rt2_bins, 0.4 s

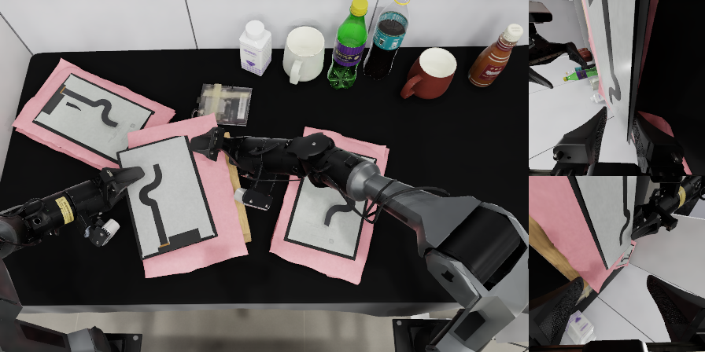R 336 80 147, 34 79 -52, -9 57 81, 100. L 314 243 87, 54 -71 -44, -9 48 -88, 36. Camera -11 -3 857, 39 0 -92, -4 -100 -1

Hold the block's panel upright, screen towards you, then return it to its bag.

0 127 128 128 128 128 128 1 128 128 128 128 127 128 163
